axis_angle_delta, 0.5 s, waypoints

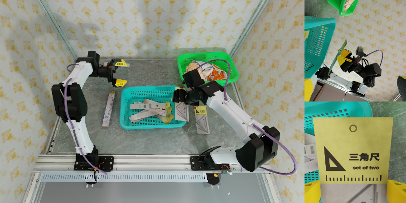R 287 -159 173, 37 20 -91, -4 -97 -23, 73. L 422 147 226, 4 -99 -14, 45 -10 89, 92. Camera -112 3 855, 50 -1 -87, 0 -100 0

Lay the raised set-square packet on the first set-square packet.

right position: -1.6 -2.3 -1.5; rotation: -0.87 0.49 -0.03 14.9; gripper: 6.8
left position: -0.6 -0.2 -0.9; rotation: -0.42 0.90 -0.12 5.6; gripper: 9.2
